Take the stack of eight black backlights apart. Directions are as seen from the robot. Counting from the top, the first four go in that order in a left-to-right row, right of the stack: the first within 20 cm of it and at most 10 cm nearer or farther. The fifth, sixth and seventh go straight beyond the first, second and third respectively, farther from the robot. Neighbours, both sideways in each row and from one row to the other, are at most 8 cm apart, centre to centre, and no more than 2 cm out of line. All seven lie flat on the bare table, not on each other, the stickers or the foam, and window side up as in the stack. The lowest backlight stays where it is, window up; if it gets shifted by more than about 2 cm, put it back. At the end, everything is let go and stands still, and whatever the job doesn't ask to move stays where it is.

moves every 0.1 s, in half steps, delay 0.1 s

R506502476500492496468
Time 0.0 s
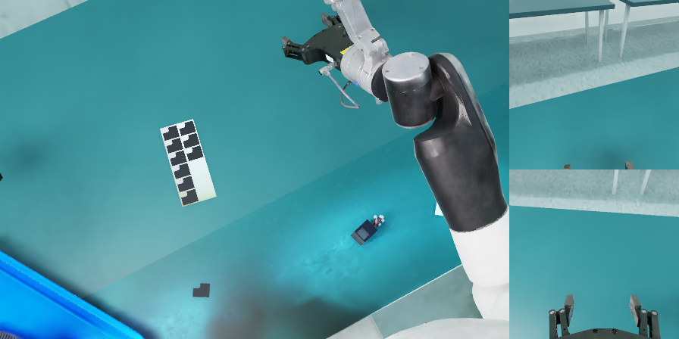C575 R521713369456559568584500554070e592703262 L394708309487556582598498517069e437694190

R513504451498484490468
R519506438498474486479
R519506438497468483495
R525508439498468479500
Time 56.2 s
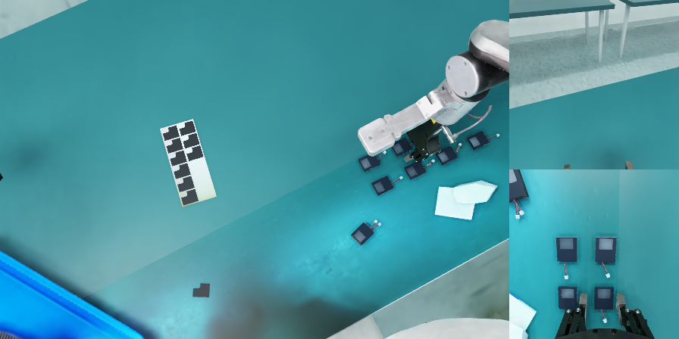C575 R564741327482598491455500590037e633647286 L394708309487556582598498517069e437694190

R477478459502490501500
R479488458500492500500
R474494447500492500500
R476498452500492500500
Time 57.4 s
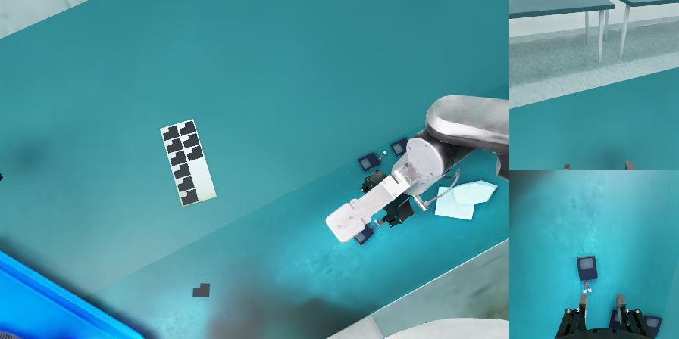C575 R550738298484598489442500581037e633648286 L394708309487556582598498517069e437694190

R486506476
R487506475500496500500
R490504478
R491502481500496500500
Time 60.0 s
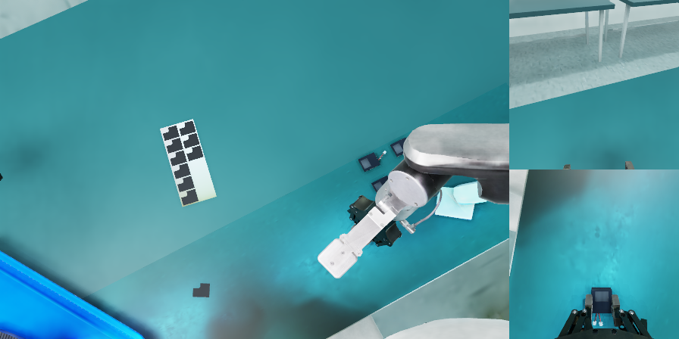C575 R545743290485598487432499573023e629651288 L394708309487556582598498517069e437694190

R500460500500500500492
R497468503
R498488504
hold
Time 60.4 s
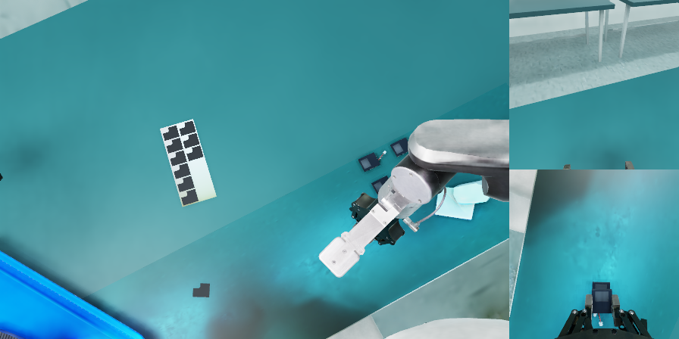C575 R545738290485598487432500573023e630650288 L394708309487556582598498517069e437694190

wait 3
R515498524500506500490
R533500548500512500490
R546502564503514499490
R548500565503512499490
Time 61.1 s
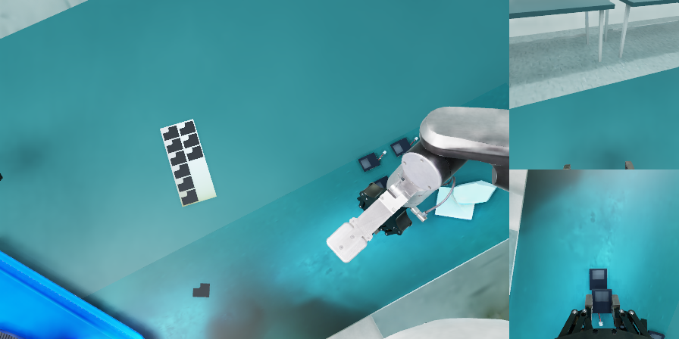C575 R550738295484598487435500576023e633648286 L394708309487556582598498517069e437694190

R539500555500510500490
R539500555500510500490
R542500558501512498490
R540500553501512498490
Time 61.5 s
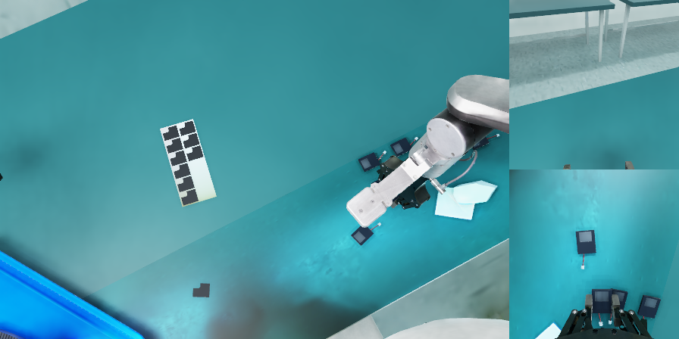C575 R558738306484598488440500580023e636645283 L394708309487556582598498517069e437694190

R538500552502510501490
R542500558502510501490
R540500553501510498490
R538500552501510498490
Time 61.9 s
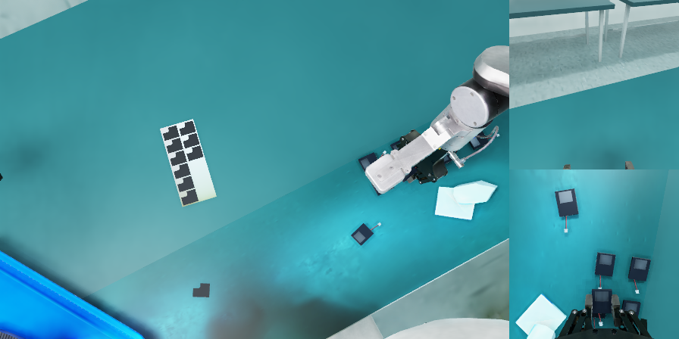C575 R565738317483598490446499584023e637644281 L394708309487556582598498517069e437694190

R542500558500510500490
R538500552500510500490
R534504546500510500490
R530508542500508500490
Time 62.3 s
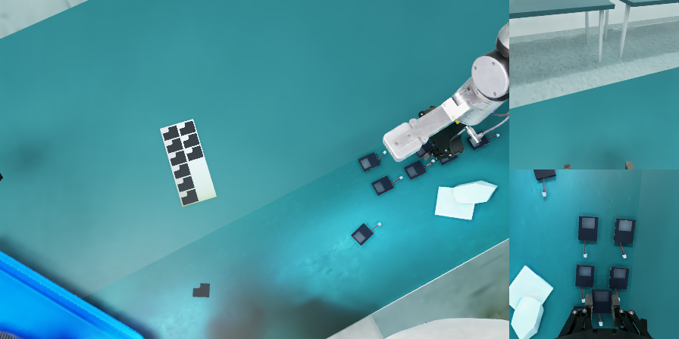C575 R573738327482598491451500587023e637644282 L394708309487556582598498517069e437694190

R525508537501506498490
R518506528500504500490
R514504522500504500490
R511510516
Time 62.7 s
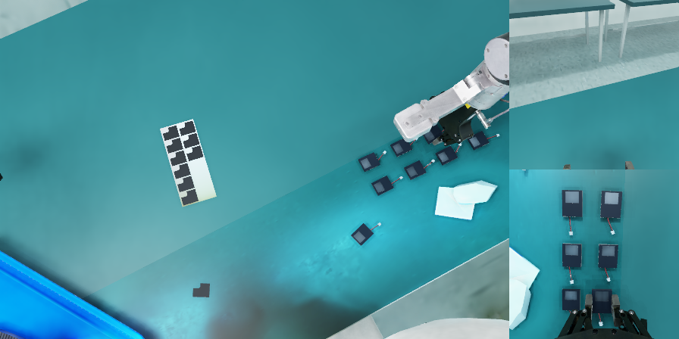C575 R578739333482598491454500589023e636644283 L394708309487556582598498517069e437694190

R503514508
R503516503500502500490
R504518502
R504518502500502500490
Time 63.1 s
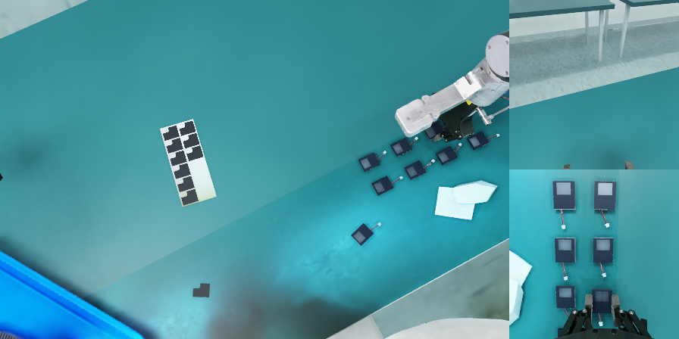C575 R579741335482598492456499590023e636645283 L394708309487556582598498517069e437694190

R503518503
R504512502
R503508499
R501504498
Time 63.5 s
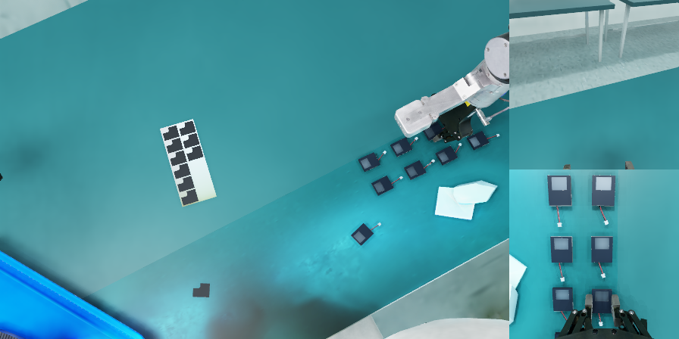C575 R579743336482598492456499590023e635646284 L394708309487556582598498517069e437694190

hold
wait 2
R500502500500502500515
R500500500500502500515
R500488500500500500511
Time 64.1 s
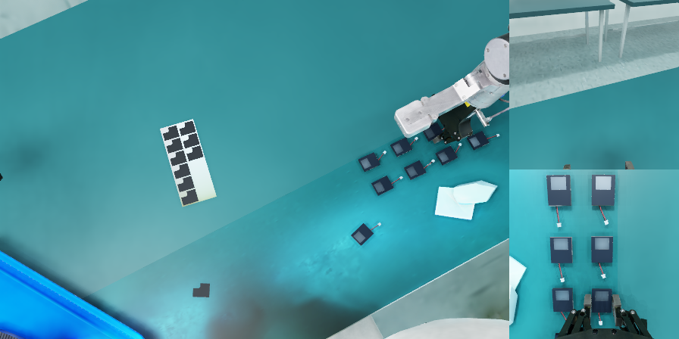C575 R579744336482598492457499590030e635646284 L394708309487556582598498517069e437694190

R500474500
R502444510
R503422517
R504416535
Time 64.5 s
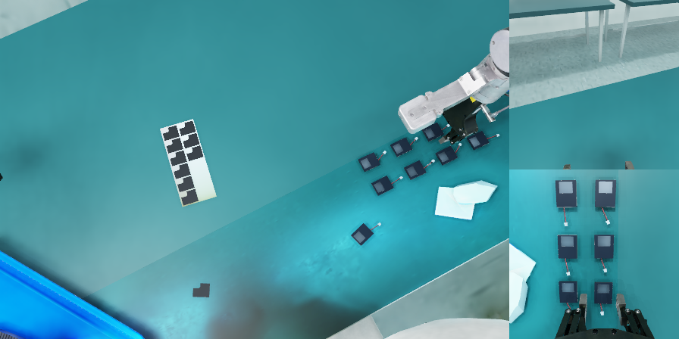C575 R580737335482598491456500590037e636644283 L394708309487556582598498517069e437694190

R506422546
R509428559
R509434563
R509446554
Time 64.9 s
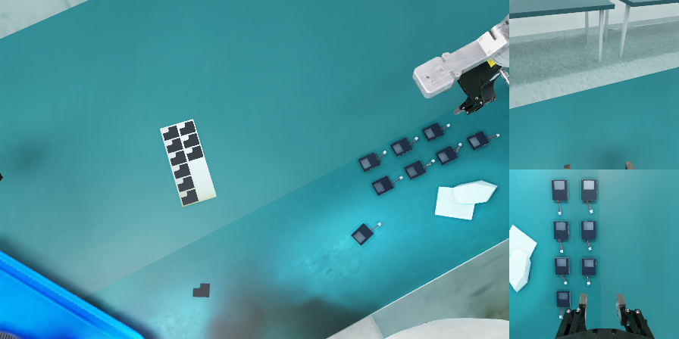C575 R582722344482598491456500590037e635642284 L394708309487556582598498517069e437694190

R506454544
R502468529
R499482517
R499496502
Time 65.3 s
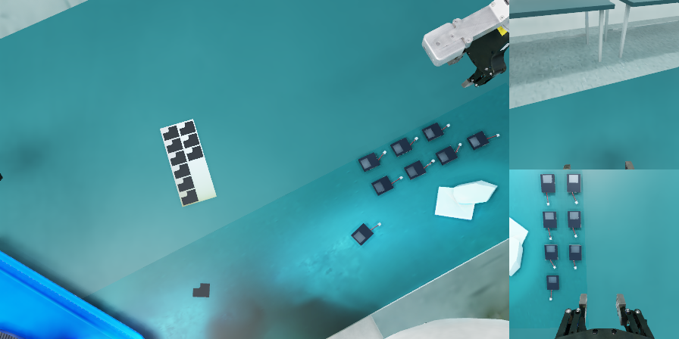C575 R583715351482598492457499590037e632638288 L394708309487556582598498517069e437694190

hold
hold
hold
hold
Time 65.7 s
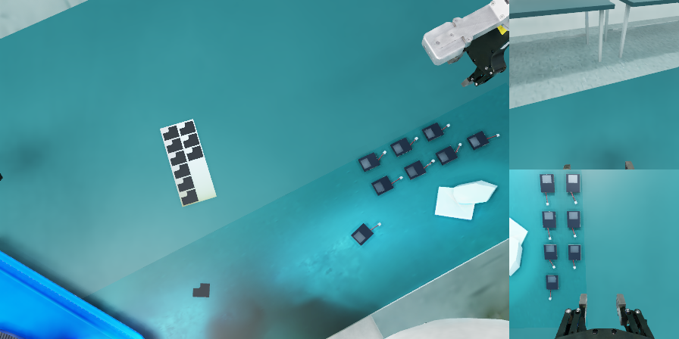C575 R583715351482598492457499590037e632638288 L394708309487556582598498517069e437694190

hold
hold
hold
hold
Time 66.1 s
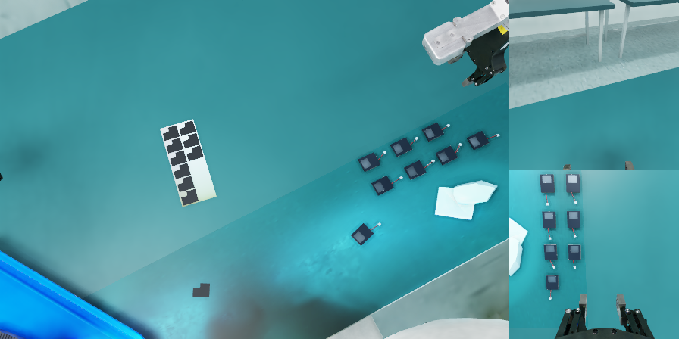C575 R583715351482598492457499590037e632638288 L394708309487556582598498517069e437694190

hold
hold
hold
hold
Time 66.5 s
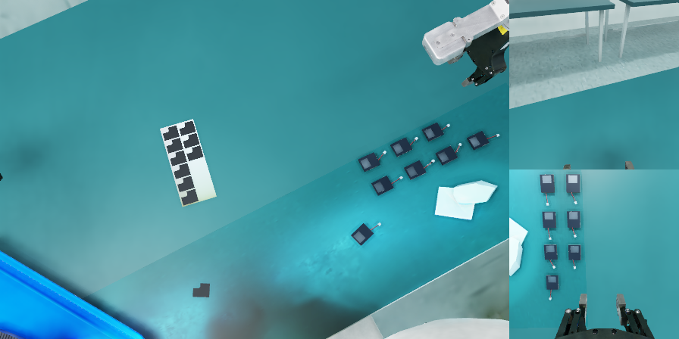C575 R583715351482598492457499590037e632638288 L394708309487556582598498517069e437694190

done
